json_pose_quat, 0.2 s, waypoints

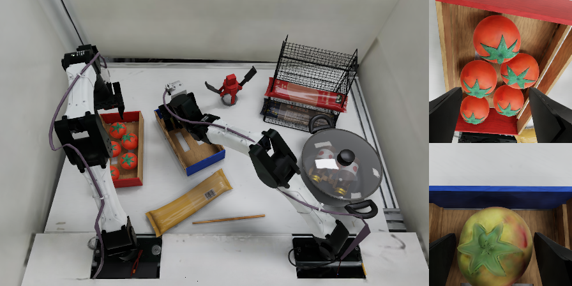R 475 178 47, 75 43 -49, 50 -87 0, 79. L 412 396 120, 9 2 -100, 28 -96 1, 69. Camera -155 46 951, 49 -1 -87, 0 -100 1
{"right": {"position": [0.475, 0.178, 0.047], "rotation": [0.131, -0.836, -0.221, -0.485], "gripper": 0.079}, "left": {"position": [0.412, 0.396, 0.120], "rotation": [0.003, -0.989, -0.143, -0.045], "gripper": 0.069}}

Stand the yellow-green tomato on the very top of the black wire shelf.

{"right": {"position": [0.476, 0.176, 0.048], "rotation": [0.128, -0.836, -0.223, -0.485], "gripper": 0.064}, "left": {"position": [0.412, 0.396, 0.121], "rotation": [0.006, -0.989, -0.139, -0.043], "gripper": 0.068}}
